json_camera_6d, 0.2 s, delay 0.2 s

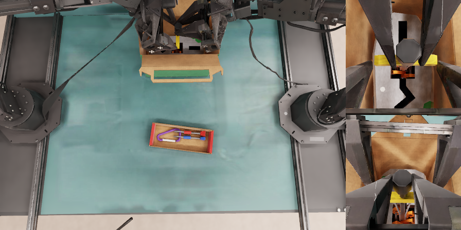R 19 -231 526, -90 9 42, -2 -99 15, 18. L 1 -227 559, 64 14 75, 0 98 -18, 69. Camera 681, 2 -19 -98
{"right": {"position": [0.019, -0.231, 0.526], "rotation": [-0.428, -0.127, -0.895, -0.024, -0.988, 0.152], "gripper": 0.018}, "left": {"position": [0.001, -0.227, 0.559], "rotation": [0.767, -0.119, -0.631, 0.004, 0.984, -0.180], "gripper": 0.069}}

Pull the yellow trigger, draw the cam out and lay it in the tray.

{"right": {"position": [0.020, -0.231, 0.526], "rotation": [-0.428, -0.127, -0.895, -0.023, -0.988, 0.152], "gripper": 0.000}, "left": {"position": [0.009, -0.225, 0.566], "rotation": [0.767, -0.117, -0.631, 0.001, 0.984, -0.181], "gripper": 0.070}}
